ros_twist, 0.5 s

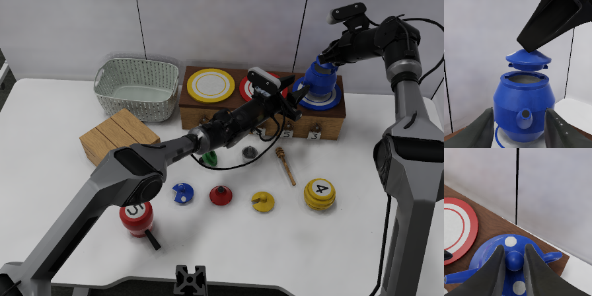R 597 -238 229, 60 38 -70, 53 -85 0, 14. L 548 -170 169, 70 -71 0, -71 -70 1, 38. Camera -205 -59 891, 61 5 -79, 9 -100 0

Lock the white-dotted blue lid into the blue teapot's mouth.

right_twist: {linear: {x: 0.002, y: 0.000, z: -0.001}, angular: {x: 0.00, y: 0.00, z: 0.00}}
right_gripper: {position: 0.000}
left_twist: {linear: {x: 0.016, y: -0.016, z: 0.000}, angular: {x: 0.00, y: 0.00, z: 0.00}}
left_gripper: {position: 0.036}
